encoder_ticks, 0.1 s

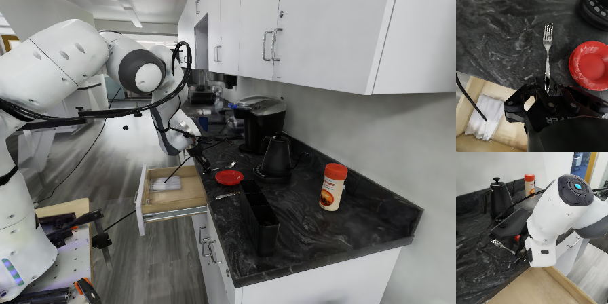R joints 5 54 25 -95 -83 153 -91, 652 333 217, 47 1 -88, 1 -100 0, 34. Camera 202 -582 710, 49 79 -37, 85 -53 2
2100,2667,2335,972,1101,3789,1015,34

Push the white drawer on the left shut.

2098,2664,2335,970,1100,3790,1019,34
